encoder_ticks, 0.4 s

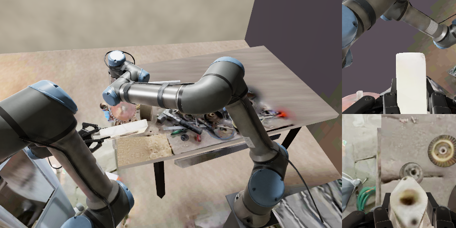R joints -44 -129 -69 -60 84 44, 664 134 143, 22 8 -97, 3 -100 -7, 45. L joints -51 -111 -115 -148 44 227, 375 210 230, -7 -98 17, -80 -5 -60, 33. Camera -256 90 953, 67 -17 -72, -25 -97 0
1546,584,1264,1362,3008,2543,45,1467,787,735,362,2548,4630,33

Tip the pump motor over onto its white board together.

1567,627,1195,1425,2964,2555,5,1481,796,701,404,2571,4670,0
